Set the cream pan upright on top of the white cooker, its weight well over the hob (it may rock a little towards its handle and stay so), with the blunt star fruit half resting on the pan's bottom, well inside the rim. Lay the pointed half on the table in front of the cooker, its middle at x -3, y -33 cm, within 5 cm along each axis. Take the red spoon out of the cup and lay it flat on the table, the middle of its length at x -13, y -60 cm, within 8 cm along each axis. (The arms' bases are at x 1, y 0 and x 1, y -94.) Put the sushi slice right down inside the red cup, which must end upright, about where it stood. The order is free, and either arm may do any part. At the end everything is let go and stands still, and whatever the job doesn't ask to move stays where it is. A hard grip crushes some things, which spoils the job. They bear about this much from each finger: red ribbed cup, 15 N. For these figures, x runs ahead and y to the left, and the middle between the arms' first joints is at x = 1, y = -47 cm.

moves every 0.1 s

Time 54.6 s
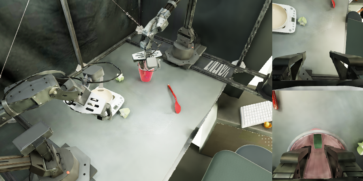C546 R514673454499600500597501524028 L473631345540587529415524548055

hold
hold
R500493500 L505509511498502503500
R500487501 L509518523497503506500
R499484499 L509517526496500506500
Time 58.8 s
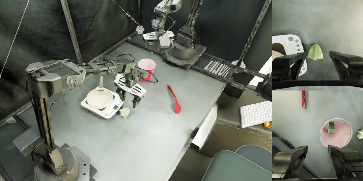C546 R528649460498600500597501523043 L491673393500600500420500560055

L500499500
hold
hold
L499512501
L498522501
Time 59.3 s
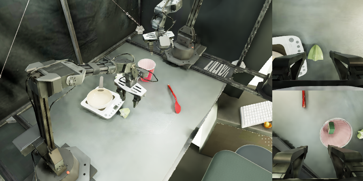C546 R528649460498600500597501523043 L492673394501600502420500560055

L496529499
L494532497498500502500
L494529496497500503500
L495523495497500503500
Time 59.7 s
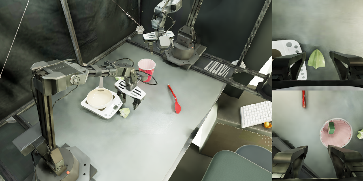C546 R528649460499600500597501523043 L491680395502600503420500560055

L493518491497501502500
L491515488497500502500
L490514487497500502500
L491510488
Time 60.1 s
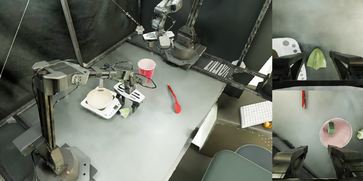C546 R527648460498600500597501523043 L490683393501600501420500560055

L491508488
L492506489
L494505491
L495504493
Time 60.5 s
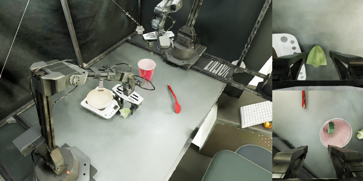C546 R527648460498600500597501523043 L488684392500600501420500560055

L496504495
L497504494
L497505495
L497505495
L497504495
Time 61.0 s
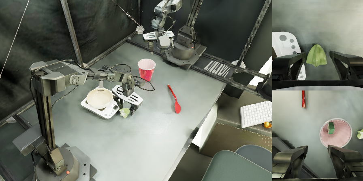C546 R527648460498600500597501523043 L488684391500600501420500560055

L498502497
L499501499
hold
hold
L500501500500500500471
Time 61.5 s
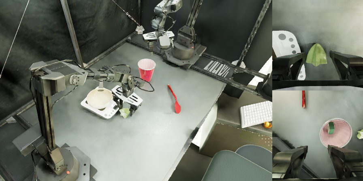C546 R527648460498600500597502523043 L487685390500600500420500560050

L500501499500500500471
L500500500500500500482
L500500500500500500483
L500501500500500500484
L500500500500500500484
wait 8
L500483500
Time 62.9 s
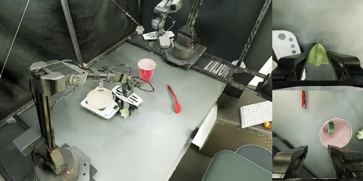C546 R527648460498600500597502523043 L487684390500600500420500560042

L500466500
L503453489
L507448479
L508472470
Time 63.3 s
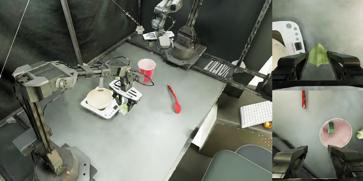C546 R527648460498600500597502523043 L487671385500600499419500559042

L509497465
L506513467
L505520480
L503521491
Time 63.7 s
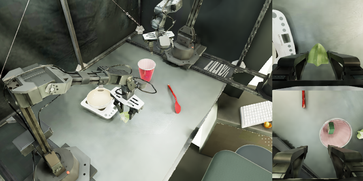C546 R527648460498600500597502523043 L488674376500600501420500560042

L502521497
L501520497
L501518498
L501516497
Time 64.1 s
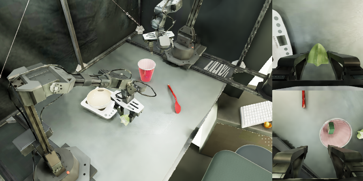C546 R527648460498600500597502523043 L489679376501600501420500560042

L501515497
L501514497
L501513497
L501514497
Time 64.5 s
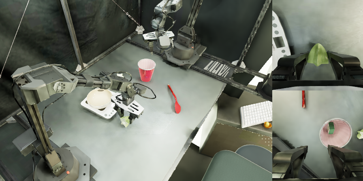C546 R527648460498600500597502523043 L489682376501600501420500560042

L501510497
L501508497
L501506497
L500506496
L501505497
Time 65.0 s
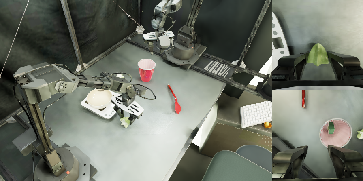C546 R527648460498600500597502523043 L488683376501600501420500560042

L501505497
L501504497
L501502498
hold
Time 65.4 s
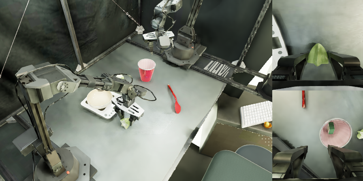C546 R527648460498600500597502523043 L489684375500600500420500560042

hold
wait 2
L500500500500500500514
L500500500500500500514
L500500500500500500510
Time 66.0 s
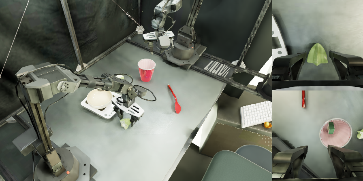C546 R527648460498600500597502523043 L489684375500600500420500560054

hold
hold
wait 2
L503483504
L506466508
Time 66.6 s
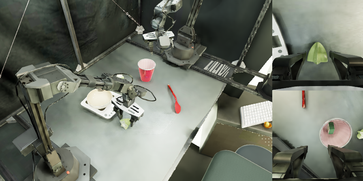C546 R527648460498600500597502523043 L488682375498600498420499560054

L507454526502498499500
L506451543504497497500
L500463551505495497500
L494477552505494497500
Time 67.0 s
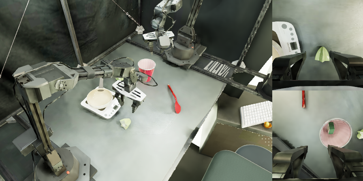C546 R527648460498600500597502523043 L490670386499600501418499557054

L493487549505493497500
L495490536504495498500
L494493536503496498500
L495493540504496498500
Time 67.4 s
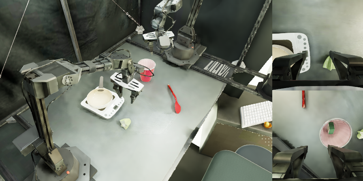C546 R527648460498600500597502523043 L488669398500600503415499552054

L491494547504494498500
L493494537504495498500
L493494537504496498500
L493494541504496498500
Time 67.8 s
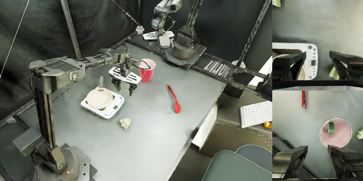C546 R527648460498600500597502523043 L486670409501600506412499547054

L491493547504494497500
L492493536504495498500
L491493537504495498500
L493492541504495498500
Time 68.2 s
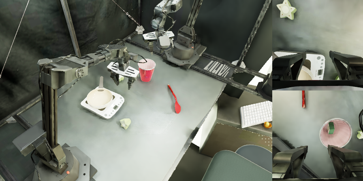C546 R527648460498600500597502523043 L484670421502600508409499542054

L491492547505494498500
L490492536504496498500
L491492537505496498500
L492493541505495498500
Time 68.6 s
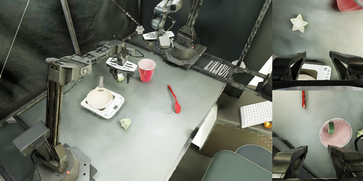C546 R527648460498600500597502523043 L481671432502599510407498537054

L491493543505495497500
L491491536504495498500
L491493530504496498500
L493495527504497498500
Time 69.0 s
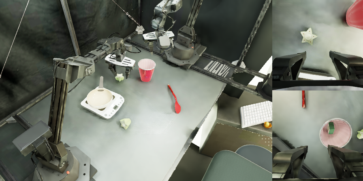C546 R527648460498600500597502523043 L479673442503599512406499533054

L494496524504497498500
L493494523504497498500
L494493520504497498500
L495491517504498498500
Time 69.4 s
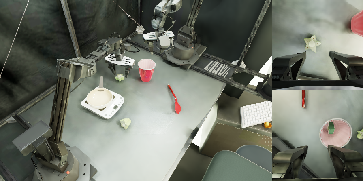C546 R527648460498600500597502523043 L478676447503599513405499531054

L496491516504498499500
L496490516504498499500
L496491516504498498500
L494490516504497498500
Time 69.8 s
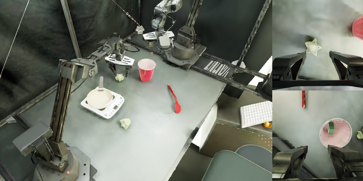C546 R527648460498600500597502523043 L478677449503599513405499530054

L494489513504498499500
L496487511504498499500
L497486509504499498500
L496486509503499499500
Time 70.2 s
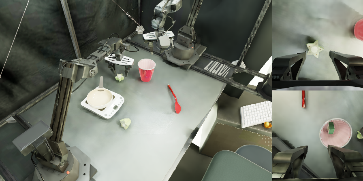C546 R527648460498600500597502523043 L478678450503599514404499529054

L497486508503499499500
L497486508503499498500
L496490506503499499500
L497491505
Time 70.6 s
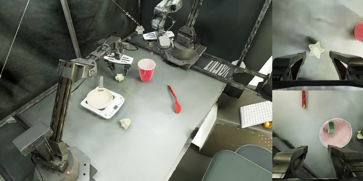C546 R527648460498600500597502523043 L477677452504599515404499528054

L500491503
L501491502
L501492501
L501494501
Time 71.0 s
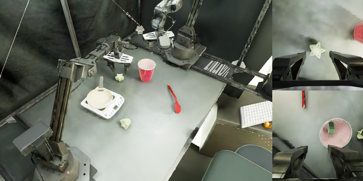C546 R527648460498600500597502523043 L477675452504599516404499528054

L501498500
hold
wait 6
L500509500
L501516500
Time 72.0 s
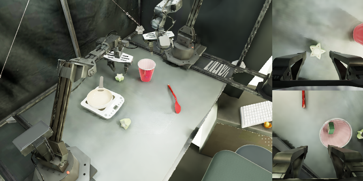C546 R527648460498600500597502523043 L477675453504598518404499528054

L501522499
L500519497
L499522495497501501500
L499525494496501501500
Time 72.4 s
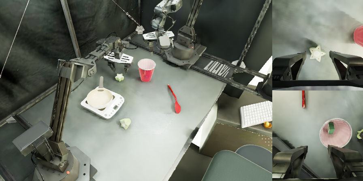C546 R527648460498600500597502523044 L477676454505598520404499528054

L499527494496500501500
L499527495496500501500
L498527495496500501500
L498527494496500501500
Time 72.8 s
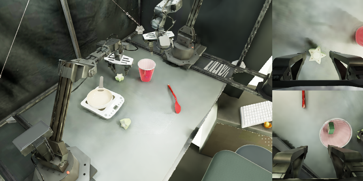C546 R527648460498600500597502523044 L477679454505598520404499528054

L497527493496500501500
L499524494496500501500
L498521494496501502500
L498520494496501501500
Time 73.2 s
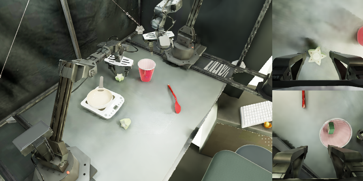C546 R527648460498600500597502523044 L477681454505598520404499528054

L499518494496500501500
L498518494496500501500
L498518494496500501500
L499513495
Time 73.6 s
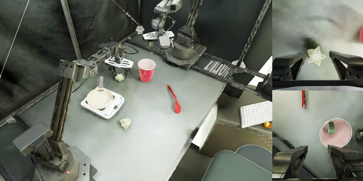C546 R527648460498600500597502523044 L477684453505598518404500529054

L499509497
L499505498
L498502500
hold
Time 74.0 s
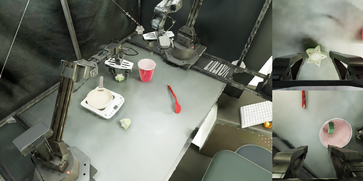C546 R527648460498600500597502523044 L477685452505599517404500529054

hold
hold
L500498501
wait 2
L501499500501500500470
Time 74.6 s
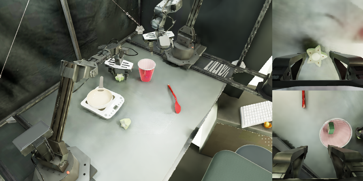C546 R527648460498600500597502523044 L477686452505599516404500529049

L501499500501500500470
L500499500501500500482
L500499500500500500483
L501499500500500500484
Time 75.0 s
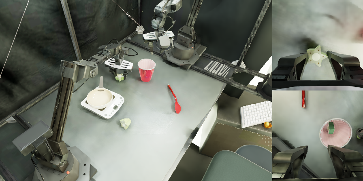C546 R527648460498600500597502523044 L477686452505598517404500529041

L500499500500500500484
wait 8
L500498501
hold
hold
hold
hold
hold
L500481499
L500462499
L495446488
L490438477
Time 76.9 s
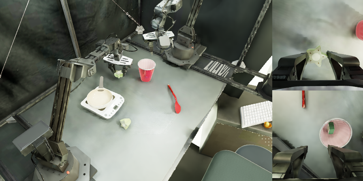C546 R527648460498600500597502523044 L476675449504599515404500528041

L487452468
L485471463
L485483462
L490490472
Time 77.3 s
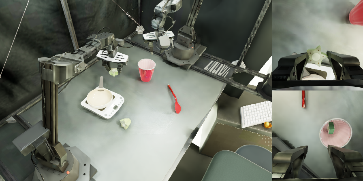C546 R527648460498600500597502523044 L471663438505598517404500528041

L488493472
L486496467
L484496462
L488498471
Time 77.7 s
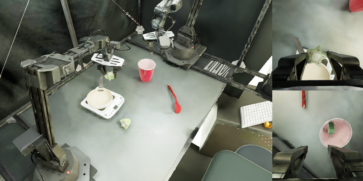C546 R527648460498600500597502523044 L467660427505598517404500529041

L487500471
L484503467
L483503462
L486504471
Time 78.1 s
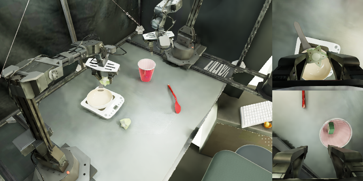C546 R527648460498600500597502523044 L463659416505598518404500529041

L487509471
L485515467
L483517465
L487515473
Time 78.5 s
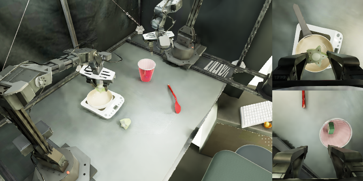C546 R527648460498600500597502523044 L459661405506598518404500529041

L492520484
L495526492
L496528495
L496527496
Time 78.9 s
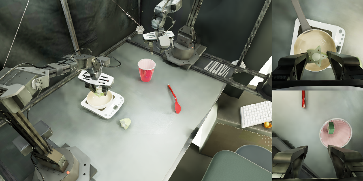C546 R527648460498600500597502523044 L458666402506598520404500529041

L497526496497500502490
L497524496497499502490
L498522495497500501490
L498521495497500501490
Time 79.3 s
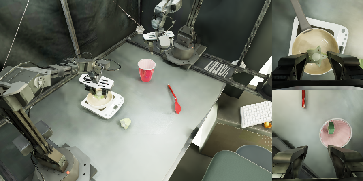C546 R527648460498600500597502523044 L457670402505598520404499529041

L499521495497500501490
L498522494496499501490
L498519494496499501490
L498516495496499501490
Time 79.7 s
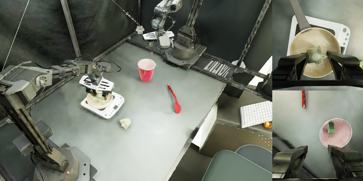C546 R527648460498600500597502523044 L457672402505598520404499529041

L498514495497499501490
L498513495497499501490
L498512495496499501490
L498511495497499501490
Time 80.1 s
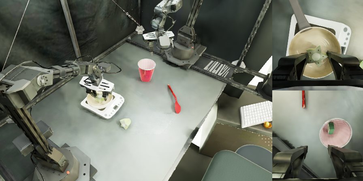C546 R527648460498600500597502523044 L457674402505598519404499529041

L498509496
L499506497
L499503500
L499502499
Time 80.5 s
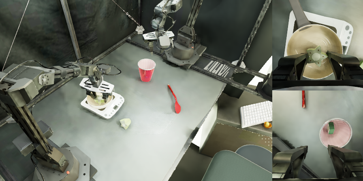C546 R527648460498600500597502523044 L457675401505598518404499529041

hold
hold
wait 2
L500500501500500500515
L500499501500500500515
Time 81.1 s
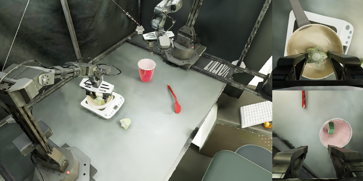C546 R527648460498600500597502523044 L457675401504598517404499529048

L500499501500500500511
hold
hold
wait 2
L500485500
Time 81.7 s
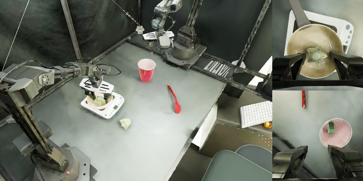C546 R527648460498600500597502523044 L456675400504599517404499529054

L500470498
L500452499
L500442499
L500439499
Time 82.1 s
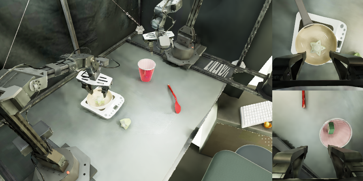C546 R527648460498600500597502523044 L456661399504599515404499528054

L501438500
L502458501
L502478501
L502491501
